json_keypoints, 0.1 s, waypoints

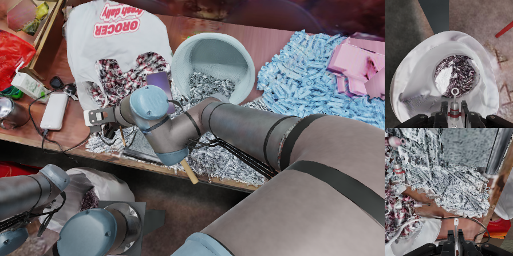R 324 298 117, 13 66 -74, -98 19 0, 8. L 65 543 -58, 0 0 -100, -90 44 0, 21. Camera 73 -9 753, 35 4 -94, 4 -100 -3
{"right": {"points": [308.0, 219.6, 206.3, 337.4, 295.8, 117.4, 310.4, 301.1, 117.3]}, "left": {"points": [64.5, 542.2, 62.4, 46.3, 551.8, -57.6, 83.2, 533.7, -57.6]}}

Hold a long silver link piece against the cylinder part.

{"right": {"points": [308.3, 219.6, 206.1, 333.4, 296.8, 117.1, 313.5, 300.6, 117.1]}, "left": {"points": [64.0, 542.5, 62.0, 38.9, 555.1, -57.9, 89.1, 530.6, -58.0]}}
